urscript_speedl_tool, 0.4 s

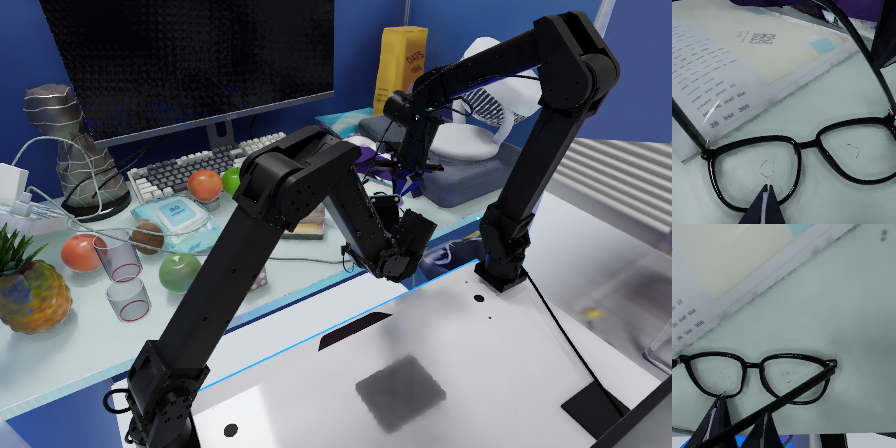R 134 462 728, -22 97 2, 94 21 26, 0. L 86 522 667, -14 38 91, 99 0 15, 0. Camera 535, 0 59 80, 100 0 0

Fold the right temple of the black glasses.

speedl(in_tool([-0.011, -0.011, 0.091, 0.00, 0.00, 0.00]), a=5) # right
rq_move(255) # right
speedl(in_tool([0.001, 0.001, -0.002, 0.00, 0.00, 0.00]), a=5) # left
rq_move(255) # left
